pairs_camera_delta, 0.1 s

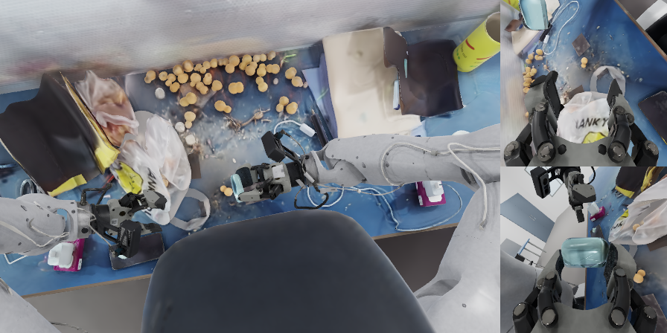R -24 48 812, -97 24 0, -15 -62 77, 61. L -207 110 817, 85 0 53, -22 90 36, 64. Camera 1009, 0 -18 -98

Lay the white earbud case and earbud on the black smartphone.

R: position x=-23 y=+7 z=-2 rotation rx=-3.1 ry=-3.6 rz=+2.2 grip=-4 | L: position x=+16 y=-15 z=-9 rotation rx=+1.9 ry=+5.5 rz=-0.5 grip=+1
